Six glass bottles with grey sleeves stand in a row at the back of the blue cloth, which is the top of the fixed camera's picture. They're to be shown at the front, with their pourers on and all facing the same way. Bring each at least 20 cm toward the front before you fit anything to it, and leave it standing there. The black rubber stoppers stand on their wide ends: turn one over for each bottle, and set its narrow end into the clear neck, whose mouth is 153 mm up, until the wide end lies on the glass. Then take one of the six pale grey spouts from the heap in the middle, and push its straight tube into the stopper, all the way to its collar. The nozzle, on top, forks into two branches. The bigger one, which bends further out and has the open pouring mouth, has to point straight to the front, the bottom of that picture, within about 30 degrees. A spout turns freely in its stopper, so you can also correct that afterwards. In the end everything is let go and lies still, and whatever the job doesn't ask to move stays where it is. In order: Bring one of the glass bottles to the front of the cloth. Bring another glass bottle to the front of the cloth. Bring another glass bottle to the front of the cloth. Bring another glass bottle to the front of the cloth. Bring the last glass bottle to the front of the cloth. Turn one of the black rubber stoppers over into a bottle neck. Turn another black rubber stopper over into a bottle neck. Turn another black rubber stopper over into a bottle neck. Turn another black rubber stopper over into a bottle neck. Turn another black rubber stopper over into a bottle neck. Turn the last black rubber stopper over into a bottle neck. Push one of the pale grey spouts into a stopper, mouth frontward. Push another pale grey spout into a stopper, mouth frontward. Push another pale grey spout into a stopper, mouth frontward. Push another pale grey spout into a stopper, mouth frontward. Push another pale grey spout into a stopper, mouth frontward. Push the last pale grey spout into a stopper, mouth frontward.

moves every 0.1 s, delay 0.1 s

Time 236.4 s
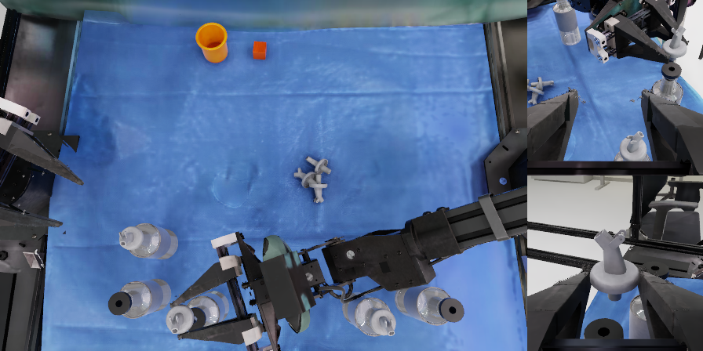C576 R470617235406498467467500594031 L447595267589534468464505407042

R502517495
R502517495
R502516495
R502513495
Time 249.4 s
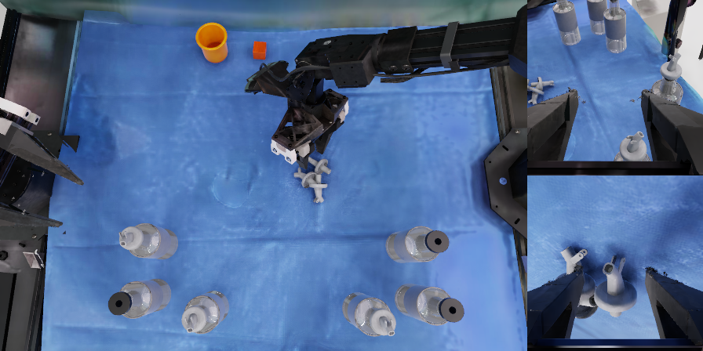C576 R516666300506591459566527570042 L447595267589533468464505407042

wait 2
R503499497
R506499494
R506498493
R505495493
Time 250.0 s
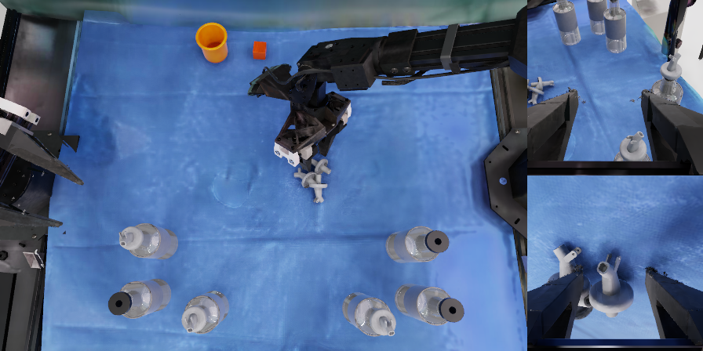C576 R518667299507591459567526570042 L447595267589533468464505407042

R503494495
R503493495
R504494495
R502494495
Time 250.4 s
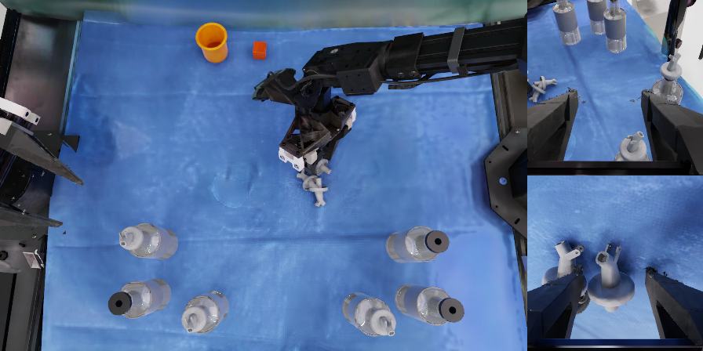C576 R520667297507591459567526570042 L447595267589533468464505407042

R501494496
R501493497
R500494498
R499494499
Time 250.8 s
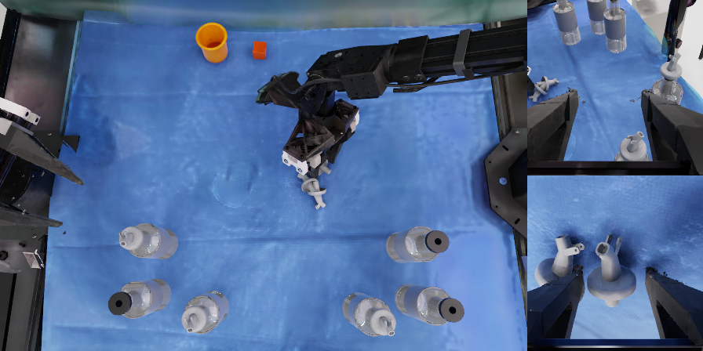C576 R521667296507591459567526570042 L447595267589533468464505407042

R498494500
R498494500
R498494500
R498494500
R498495501
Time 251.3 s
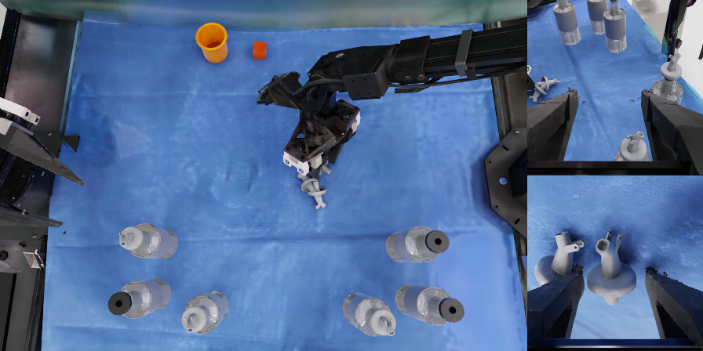C576 R521667295507591459566527570042 L447595267589533468464505407042

R499497501
hold
hold
hold
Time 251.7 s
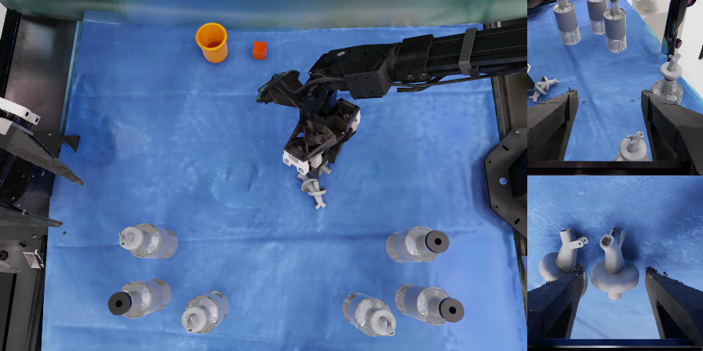C576 R521666295506591459566527570042 L447595267589533468464505407042

R499500502
R498501503
R497501503500500500460
R498500503500500500460
R498500503500500500468
R497501504500501500469
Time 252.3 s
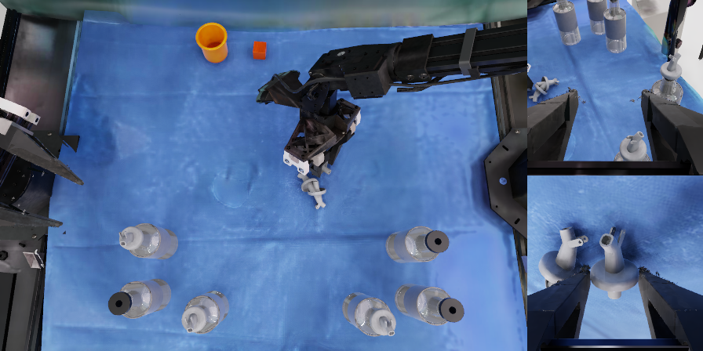C576 R521666295507591459566527570032 L447595267589533468464505407042

R497501504500501500469
R498501503
R499502502
R500502501
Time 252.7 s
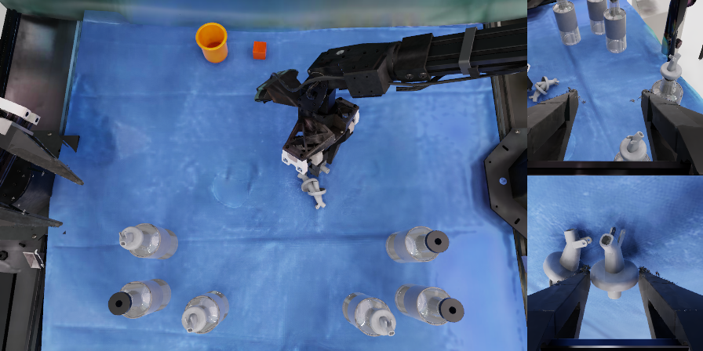C576 R520665296506591459566527570032 L447595267589533468464505407042

R500502501
R500499501
R499495501
R500486501
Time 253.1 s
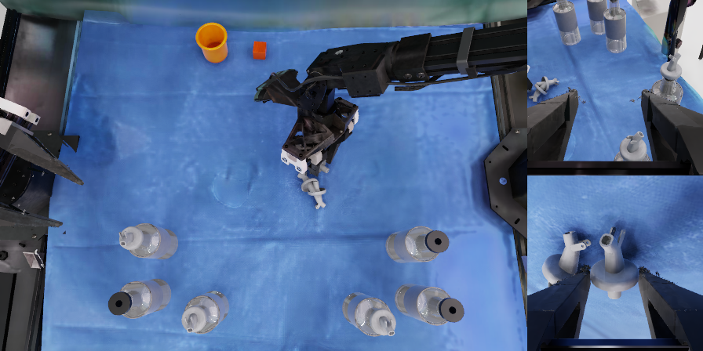C576 R520666296506591459566527570032 L447595267589533468464505407042

R500478500
R499464500
R498453501
R499455501
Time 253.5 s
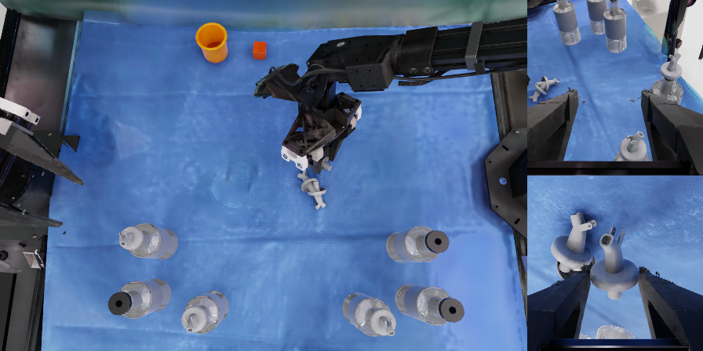C576 R520657296508591458567526570032 L447595267589533468464505407042

R499463501
R500477501
R499486501
R499492501
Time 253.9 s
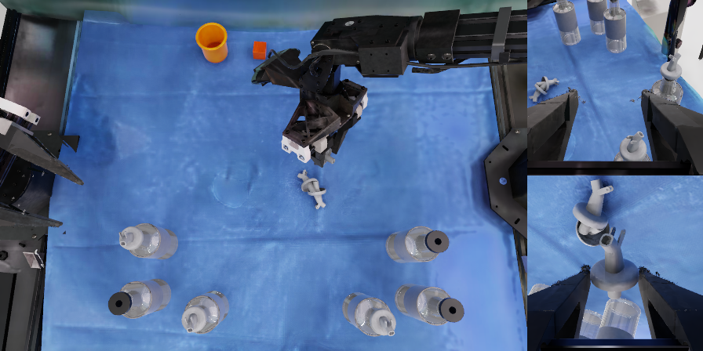C576 R521650296508591458567526570032 L447595267589533468464505407042

R499493501
R499493501
R499493501
R499495500
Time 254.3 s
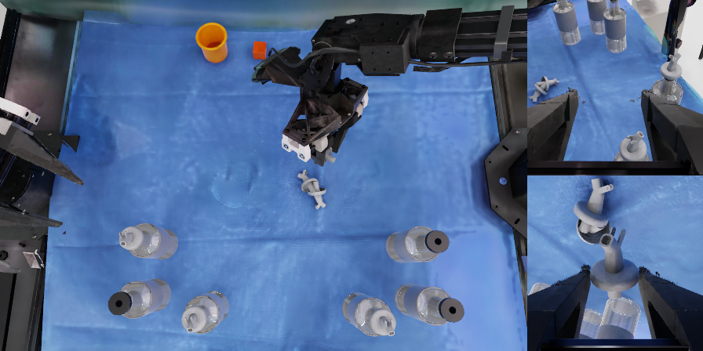C576 R520649296507591458567527570032 L447595267589533468464505407042

R499497500
hold
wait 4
R505485489508499498490
R511470479516498495490
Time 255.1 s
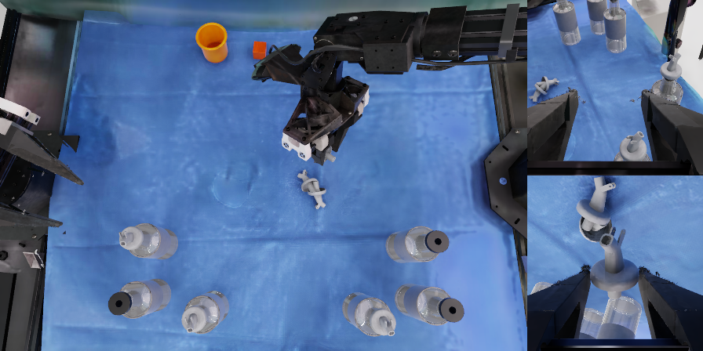C576 R521647297506592461568524569032 L447595267589533468464505407042

R515462468520497494490
R517463465521496494490
R517466470522498496490
R516469473523499497490
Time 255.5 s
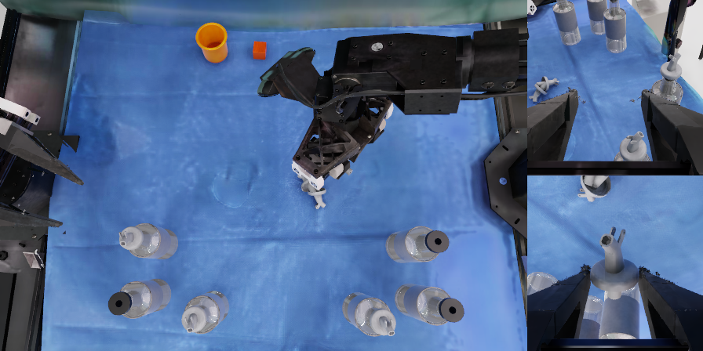C576 R526633286513598485569502573032 L447595267589533468464505407042

R516472474523500499490
R515474474523500500490
R515478475524501502490
R514480475524501503490
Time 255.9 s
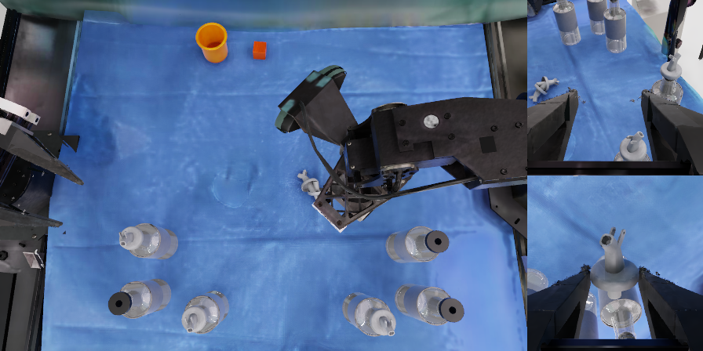C576 R532623277512599511571483569032 L447595267589533468464505407042

R514482476523501504490
R513484477523501505490
R513487478523501507490
R512489478523501508490
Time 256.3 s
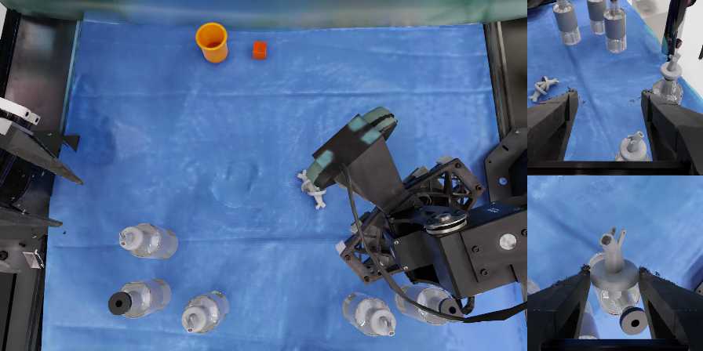C576 R537616268506593536575472560032 L447595267589533468464505407042

R512491479522501509490
R512493480522501509490
R511496481522500510490
R510499481523500511490
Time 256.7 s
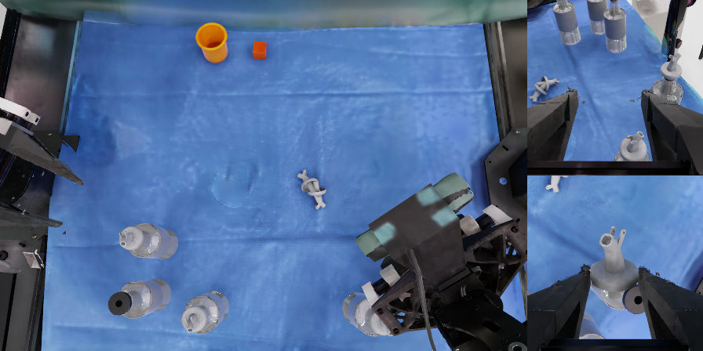C576 R541611259493581558581471551032 L447595267589533468464505407042

R510503482523499511490
R511505482523499512490
R511506483522498512490
R510507483522497513490
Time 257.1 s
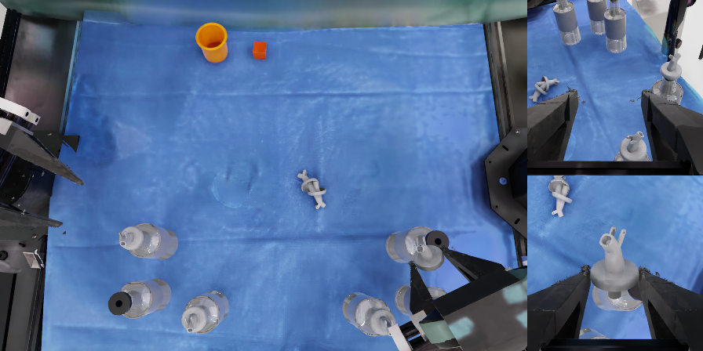C576 R545610253481567572585475546032 L447595267589533468464505407042

R509507484522497514490
R509508484522496514490
R509509485521496514490
R509509484520495515490
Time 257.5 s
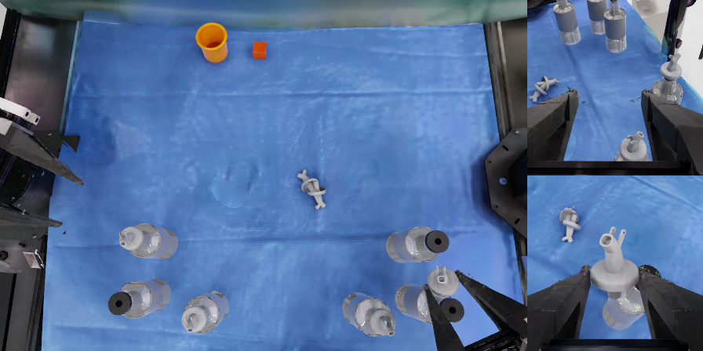C576 R548611247468547582588483544032 L447595267589533468464505407042

R509509485520494515490
R509510485520493516490
R509510485520492516490
R508511485520492516490
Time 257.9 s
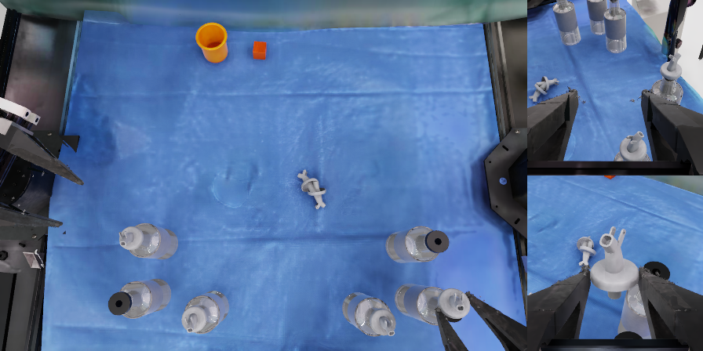C576 R552613240454522586587495548032 L447595267589533468464505407042

R509513488517493513490
R508515492514494510490
R507515496512495507490
R505512497510496505490
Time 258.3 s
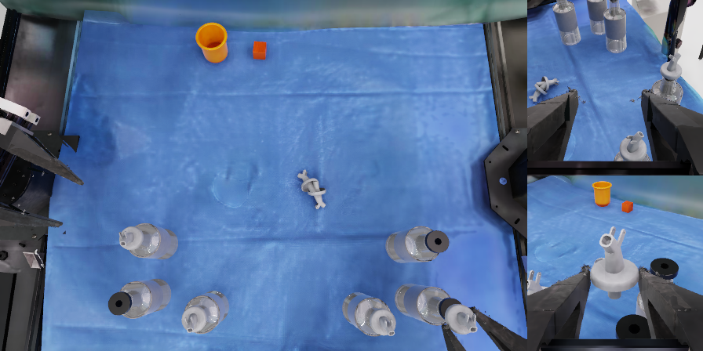C576 R554616237447507585585500553032 L447595267589533468464505407042

R505511500508497503490
R505511502507498502490
R505512502506499501490
R504512502506499501490
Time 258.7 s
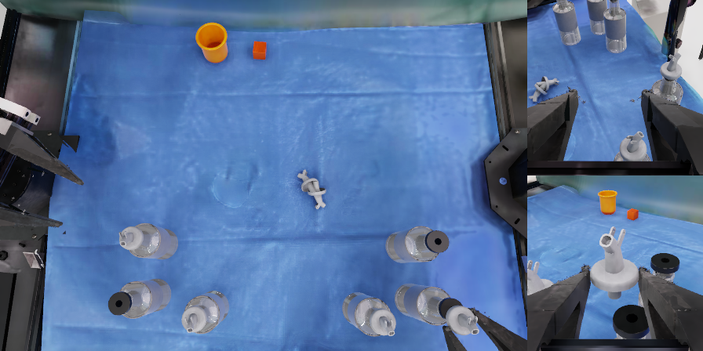C576 R555618237446504584584502554032 L447595267589533468464505407042

R504512503506499500490
R504510503506498500490
R503507502505498500490
R503506501505499499490
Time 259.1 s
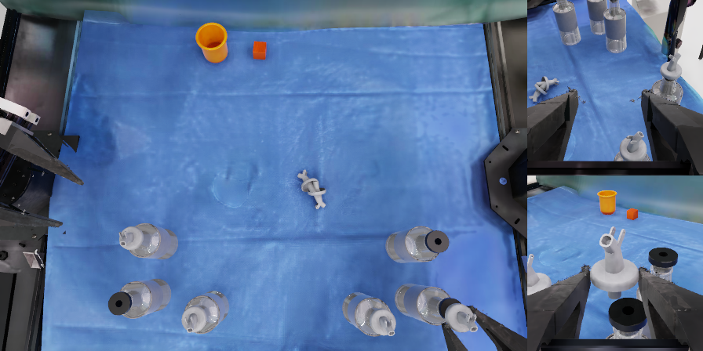C576 R556620237445503584584502554032 L447595267589533468464505407042

R502505501505499499490
R502505501505499499490
R502505501505499500490
R501503501504499500490
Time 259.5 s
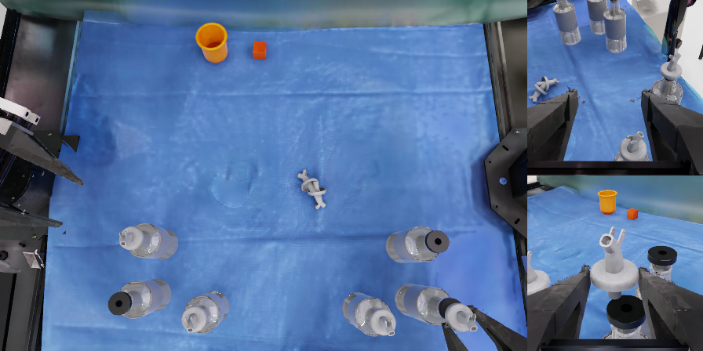C576 R556621237445502584584501555032 L447595267589533468464505407042

R501502501503500500490
hold
hold
hold
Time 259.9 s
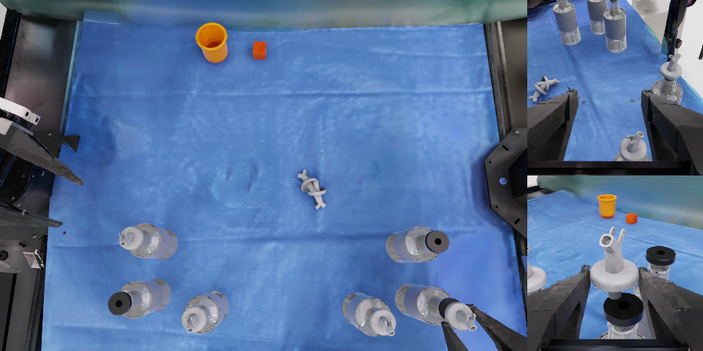C576 R556621237445500584584499555032 L447595267589533468464505407042

hold
hold
R501502501
R501502501
R501501501
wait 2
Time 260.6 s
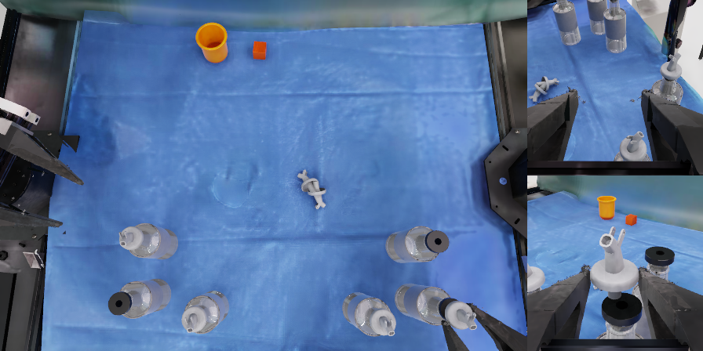C576 R557622238445500584584499555032 L447595267589533468464505407042

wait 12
R501501501501500500490
R502502501502499499490
R502505500503499499490
R501507499503499499490
R500509499504500499490
R500508499503500499490
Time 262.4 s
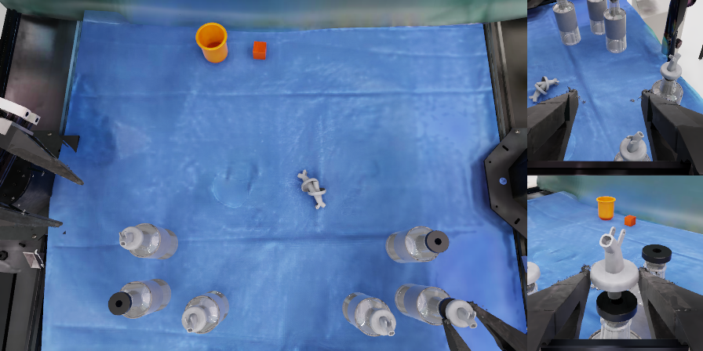C576 R557623238444498583583497555032 L447595267589533468464505407042

R500505499
R500503500
hold
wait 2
R501497500
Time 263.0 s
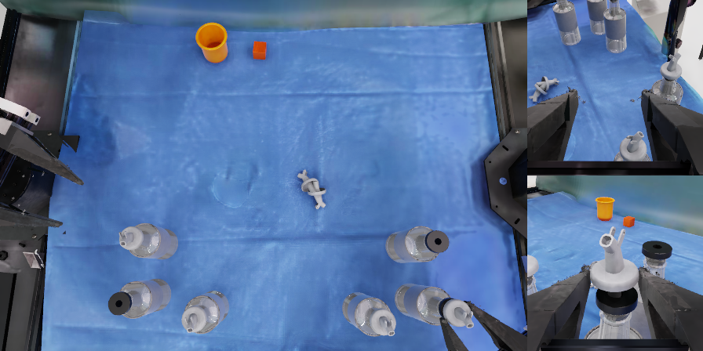C576 R557624238445497583583495555032 L447595267589533468464505407042

R502491501
R499490499
R496490498
R495492497
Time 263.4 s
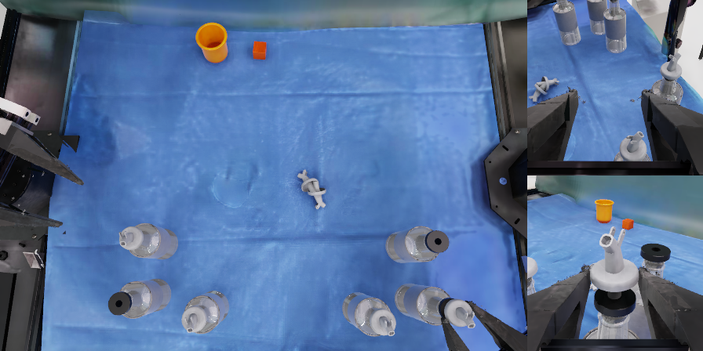C576 R557623238444496583583494555032 L447595267589533468464505407042

R497493498
R497494498
R497494498
R497494499
R498494499
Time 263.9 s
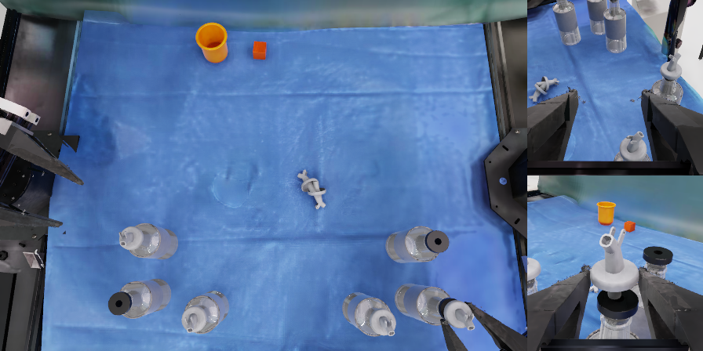C576 R557623237444496583583494556032 L447595267589533468464505407042

R498495500
R499497500
R499498500
hold
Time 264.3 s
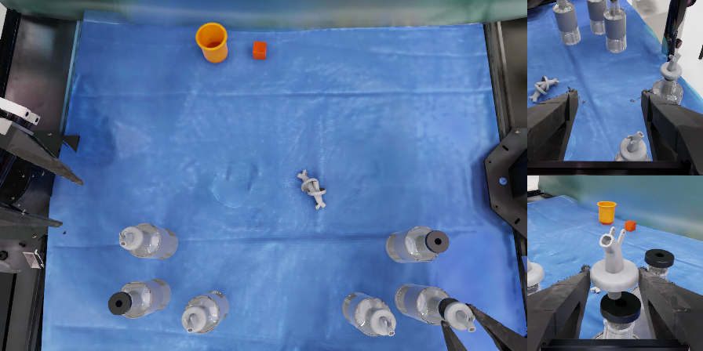C576 R556622237444496583583495556032 L447595267589533468464505407042

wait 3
R502502502497500500490
R504504502495500499490
R505505503495500499490
R504504503497500500490
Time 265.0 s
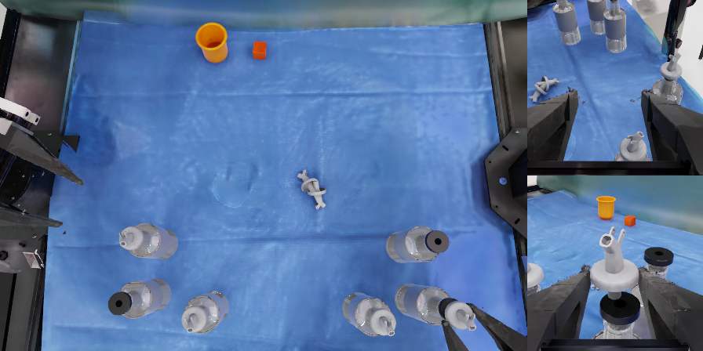C576 R557622238445501583583497555032 L447595267589533468464505407042

R504504502
R503503501
R503503501
R502503501
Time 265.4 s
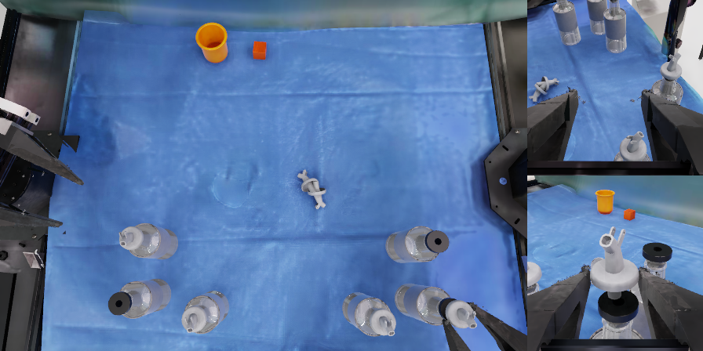C576 R557622238445502584584498555032 L447595267589533468464505407042

R502503501
R502502501
R502501500
R502501499
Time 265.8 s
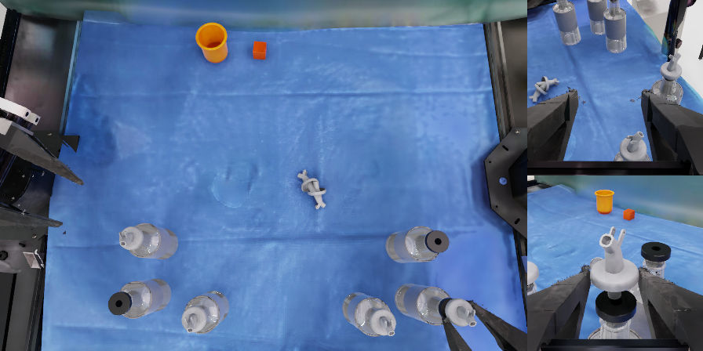C576 R557623238445502584583498555032 L447595267589533468464505407042

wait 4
R500501500
R500502500
R500505500502500499490
R500508500504500499490
R500510500505500498490
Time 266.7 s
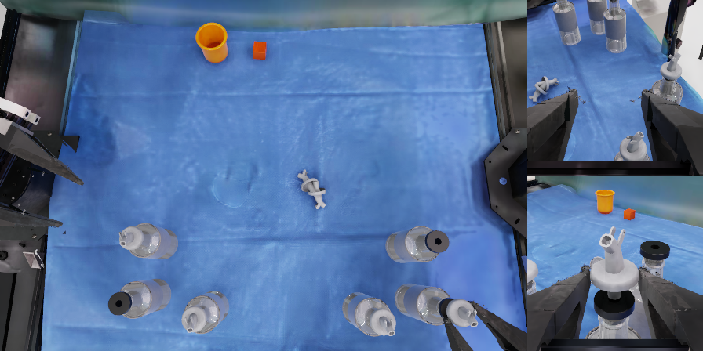C576 R557623238445501583583497555032 L447595267589533468464505407042

R500508499504500499490
R500508500501500499490
R500509500499500500490
R500511500497500501490
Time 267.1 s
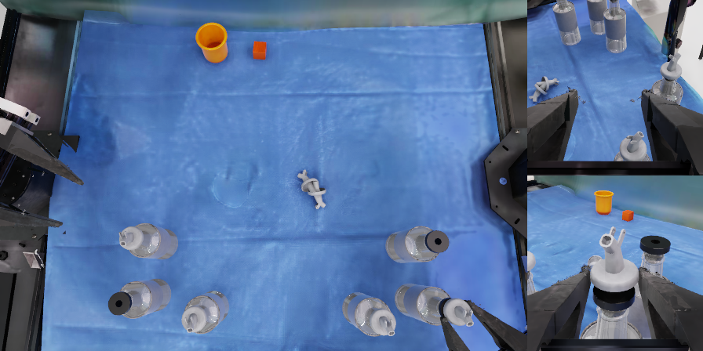C576 R557626238445500583583496555032 L447595267589533468464505407042

R500510500
R500510500
R500511501
R500511500
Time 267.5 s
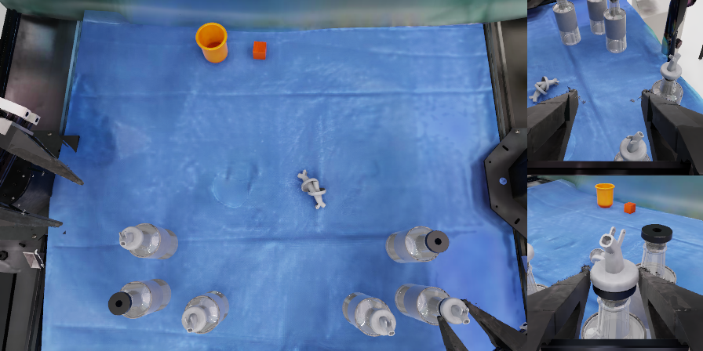C576 R557628238445502583583498555032 L447595267589533468464505407042

R500508500
R500505500
R500504500
R500504500
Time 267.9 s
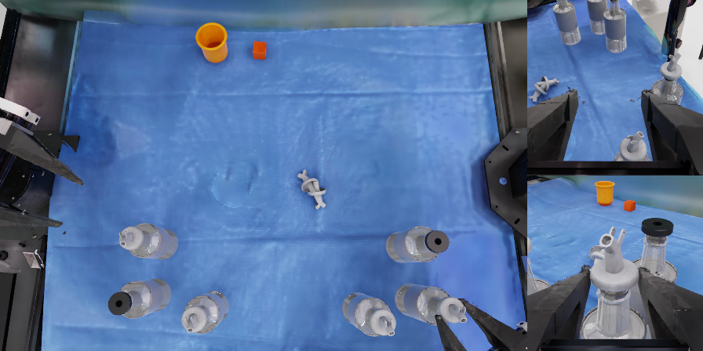C576 R557629238445502583583498555032 L447595267589533468464505407042

R500500500
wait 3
R500500500500500500514 L511509505505500505500
R500499500499500500512 L522520509510500511500
R500499500499500500510 L520517510507499510500
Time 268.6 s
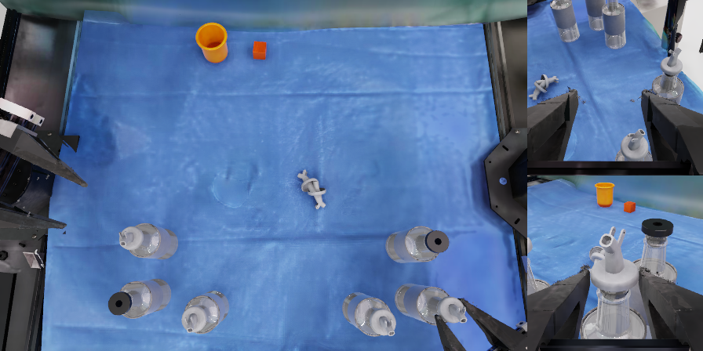C576 R557629238445502583583498555042 L450598268586540469463509408042

R500497499 L522516509506500511500
R500496498 L525518509507502513500
R500496498 L522516508506501511500
R503487494 L522517509506502510500
